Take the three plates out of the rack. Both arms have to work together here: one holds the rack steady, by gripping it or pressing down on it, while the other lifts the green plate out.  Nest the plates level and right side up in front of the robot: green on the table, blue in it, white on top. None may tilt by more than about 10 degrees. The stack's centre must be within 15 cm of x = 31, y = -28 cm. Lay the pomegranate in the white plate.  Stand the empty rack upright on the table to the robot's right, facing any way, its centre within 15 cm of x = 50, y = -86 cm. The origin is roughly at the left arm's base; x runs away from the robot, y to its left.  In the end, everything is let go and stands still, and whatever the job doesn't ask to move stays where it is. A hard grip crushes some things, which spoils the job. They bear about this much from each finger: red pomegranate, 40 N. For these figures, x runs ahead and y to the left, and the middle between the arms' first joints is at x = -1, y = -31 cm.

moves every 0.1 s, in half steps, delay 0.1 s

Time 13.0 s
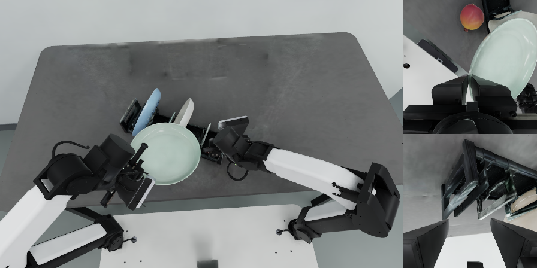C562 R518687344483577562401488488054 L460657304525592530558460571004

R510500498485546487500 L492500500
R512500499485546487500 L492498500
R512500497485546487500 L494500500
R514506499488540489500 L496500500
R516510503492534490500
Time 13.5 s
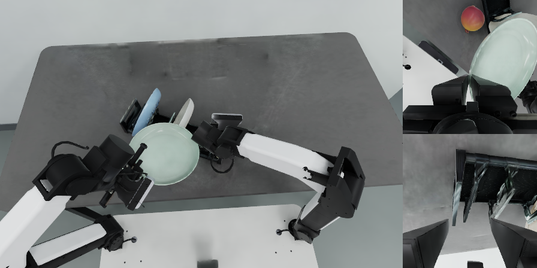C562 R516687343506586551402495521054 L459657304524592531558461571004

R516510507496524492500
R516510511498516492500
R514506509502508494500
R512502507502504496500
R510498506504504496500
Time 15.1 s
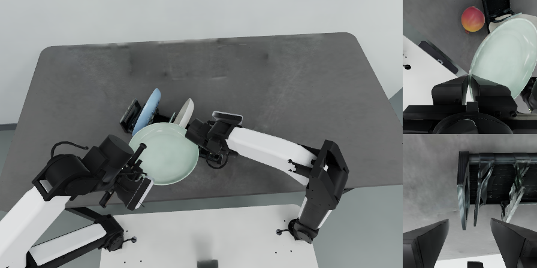C562 R518689344517587547406500534054 L459657304524592531557460572004

R509536522
R509548528
R507542526
R503532520500500502500
R498516510498498502460
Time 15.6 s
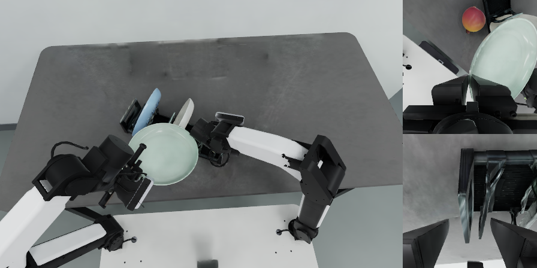C562 R521697349519586547407501536054 L459657304524592531558461572004

R496508502498498502460
R494502498498498502460
R498502498498498500478
R498502498498498500478
R498502498498498502478
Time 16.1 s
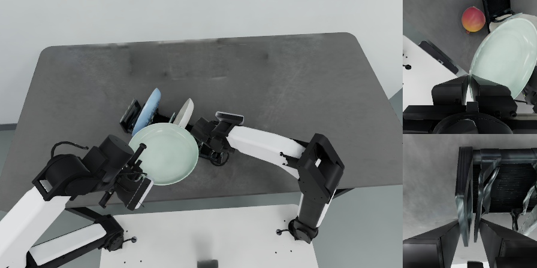C562 R521699350518586547407500536023 L459657304524592531557461572004

R498500498
R498498498 L502500502
R500492506498496500490 L506504504
R501486516 L510508504
R506484540500488500490 L512512507500504500496
R511484559502482500490 L512512507
R512488577504478502490 L514512507
R510488583506476502490 L514512505498504500496
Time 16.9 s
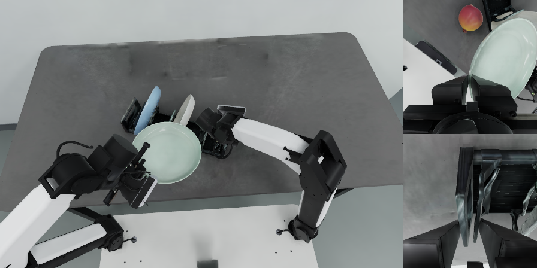C562 R524697357515588545404502528023 L461659306525592532558460571004

R503490568506480502490 L510510502
R501488568506480502490 L510510502498504500496
R503488576506478504490 L512512503
R501488566506480504490 L510510502500504500496
R501488568508480504490 L514512505500506500496
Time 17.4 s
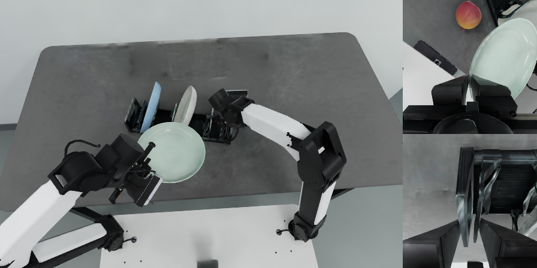C562 R528698372508588546401503513023 L464661307526592531559460570004

R503486576506478504490 L518516507500506500496
R501486568506480504490 L518516505498506500496
R501486568508480504490 L530524511498508500496
R504484576508478504490 L541534518500512498496
R503486568506480504490 L537532516500510498496
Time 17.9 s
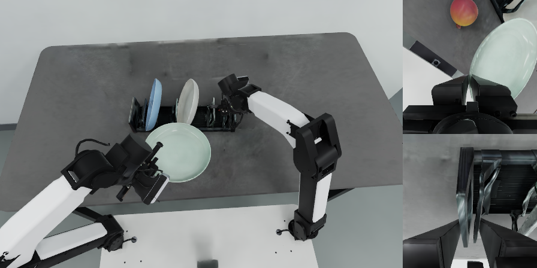C562 R530698386501588547400502498023 L468665309527592530561460568004

R504486554506484504490 L541532520500510498496
R502486548506486502490 L547540526500508500496
R504490550506486504490 L555548529500510500496
R502492538506490504490 L555548531500508498496
R501496528506494502490 L553548532500506498496
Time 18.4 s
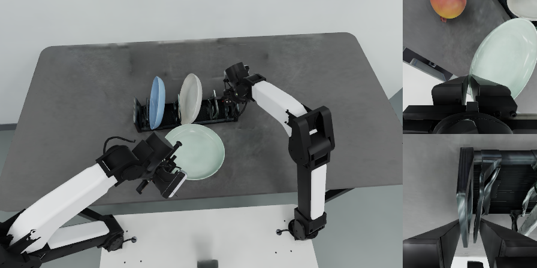C562 R532699397494588546401501486023 L479675315528592528566461564004

R499496522506496502490 L552548534
R497496518506496502490 L535530520
R497498516506498502490 L535530520500504498496
R497500514506498502490 L543538524500506500496
R497502514506498502490 L551550532
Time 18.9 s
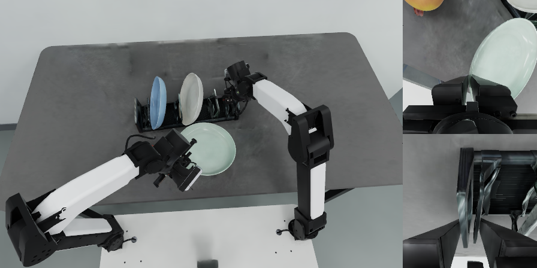C562 R532699398493588546401501485023 L488685322529592528567460563004

R497502514506498502490 L533532520
R497500512506498502528 L535528522
R497500512506498502528 L543538526500504500496
R498500510504498502523 L539534522
R496490496500500502505 L529522515
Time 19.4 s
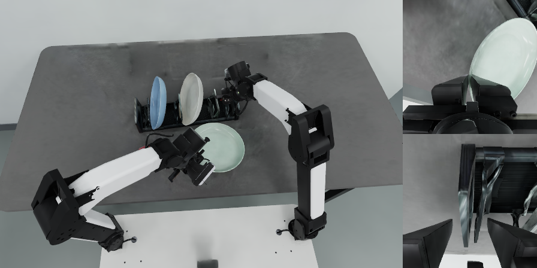C562 R532699399493587548401501484047 L497694328529592527568461562004

R499482486 L523514513500504498496
R507458474 L514512509
R514440467 L508504502
R530438467
R545444470
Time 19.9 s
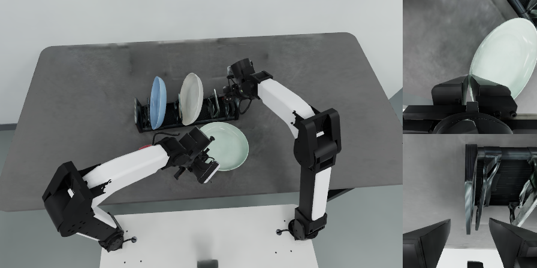C562 R534692396492587549401500483050 L501697331530592527568460561004

R547456476
R549460480 L502502498
R555462481
R561462483
R541470486
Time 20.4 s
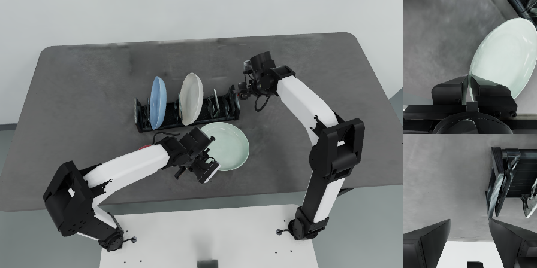C562 R547681392493587549401500485050 L501697331530592526569460561004

R531476487
R529480487
R531478487
R525480489
R517484489
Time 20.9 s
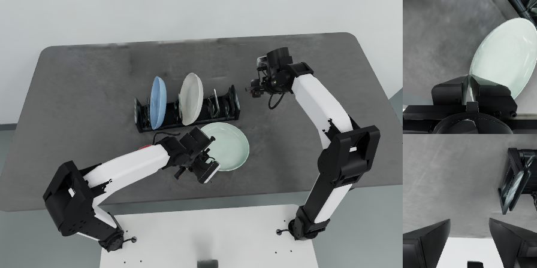C562 R556677390493587549401501485050 L501697331530592526569460561004

R514484491
R506488492
R506488494
R508486494
R512484495
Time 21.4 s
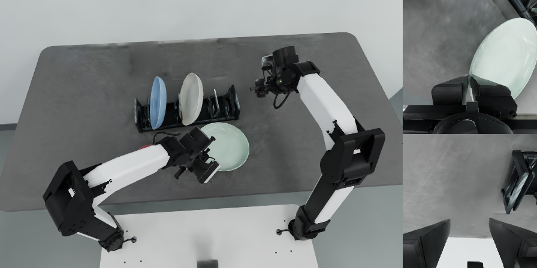C562 R559675389493588548401501484050 L501697331530592526569460561004

R512482495
R506486494
R500490494
R496492496
R498492496
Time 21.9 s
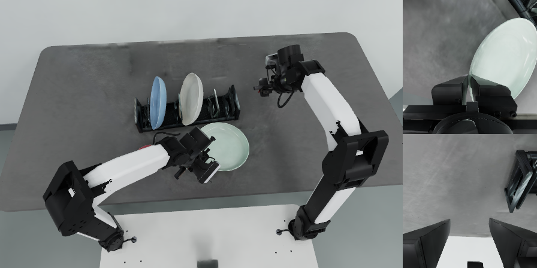C562 R561674389493587548401501484050 L501697331530592526569460561004

R498492496
R496492496
R498494498
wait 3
L500514500504500496496
L500528502508500492496
L500546504511500488496
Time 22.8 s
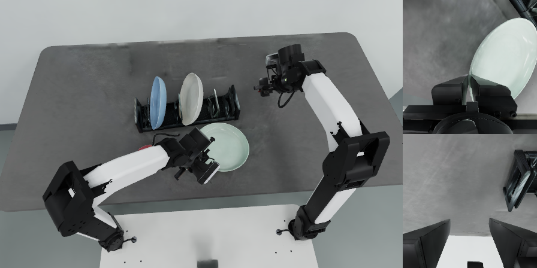C562 R561673388492587548401500484050 L501699330531591527568459560004

L504552508515500485496
L506544508513500487496
L508532508508500490496
L506516508504500494496
L502508504
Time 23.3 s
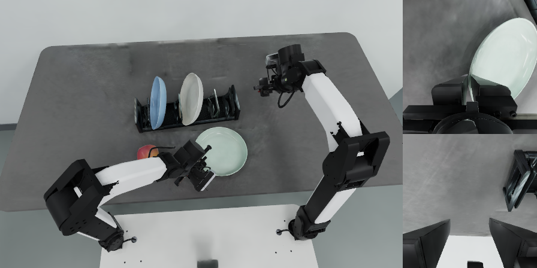C562 R561673388492587548401500484050 L501710330537587532566451557004

L502502504502498498514
L500502502502498500512
L498500500500498500509
L496500500
L490488496
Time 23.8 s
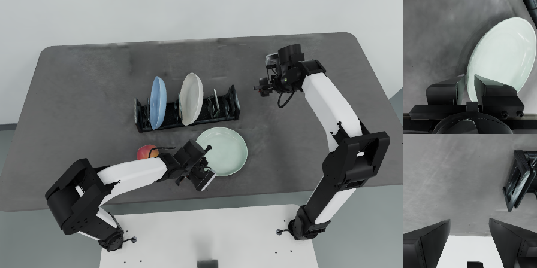C562 R561673388492587548401500484050 L501710331538586533565449557015

L486476491
L478462489
L471454487496494500500
L464454494492488494524
L462458500486482489524
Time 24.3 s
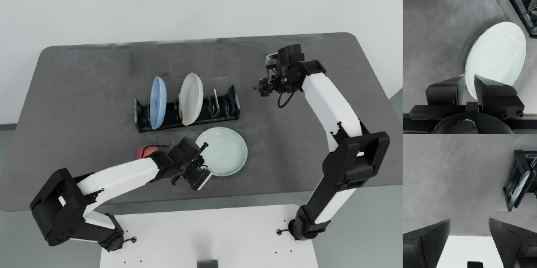C562 R561673388492587548401500484050 L498701330539586534563448558020

L461464512483474485514
L463468518479470481500
L463468520477468479500
L463468520477470479500
L463466520477470477500
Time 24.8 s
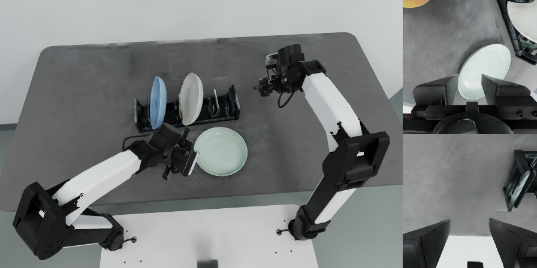C562 R561673388492587548401500484050 L489692334544584532541450576038

L463468520477468477500
L465466520477468477500
L465466522477468477500
L465466522477468477500
L467466521477468477500
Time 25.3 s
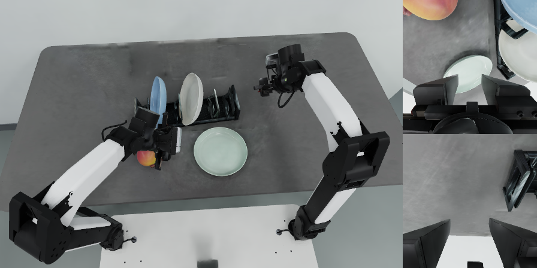C562 R561673388492587548401500484050 L480683341551580531511458590038

L467466521477468477500
L465466520477468477500
L467470521477470477500
L471474521477470477500
L477480521477468477500
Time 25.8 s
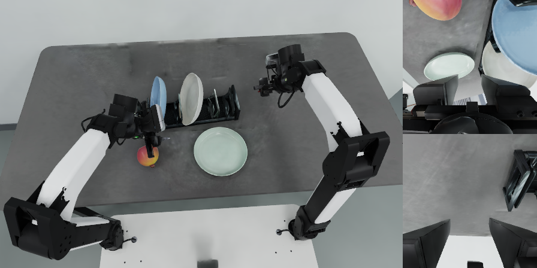C562 R561673388492587548401500484050 L472675348557575533480474594038

L481484519477468477500
L483486519477468477500
L485488521477468477500
L485488521477468477500
L485488523477468477500
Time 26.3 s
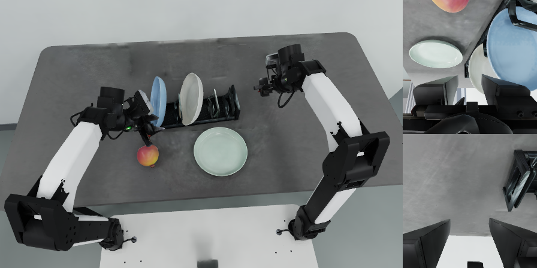C562 R561673388492587548401500484050 L467672353561571536454495589038

L485486525479468477500
L485488525479466477500
L483486525479466477500
L483486525479468477500
L485488523481470479500
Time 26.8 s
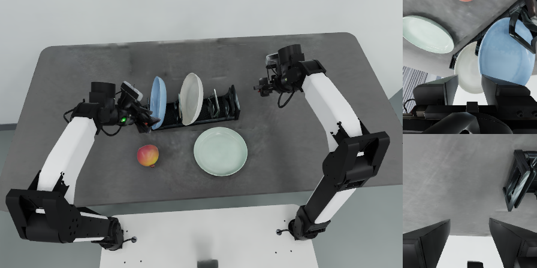C562 R561673388492587548401500484050 L463669359563567540434518573038

L489490522483472481500
L491492518487478485500
L495496518489482487500
L497500518490484490500
L497500518492486490500
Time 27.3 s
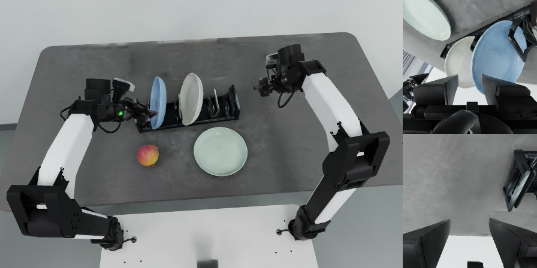C562 R561673388492587548401500484050 L461668363563564544425535556038

L501502514496490494500
L503504512498494496500
L504504508
L500506504
L500504502
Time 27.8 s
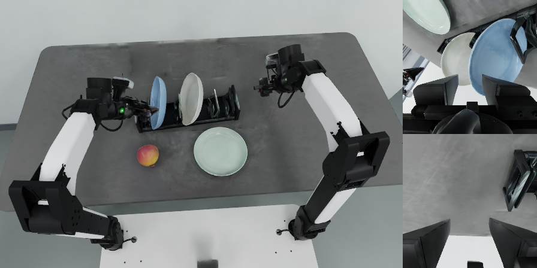C562 R561673388492587548401500484050 L461668365563563545424540551038

L500504502
L500504502
hold
hold
hold
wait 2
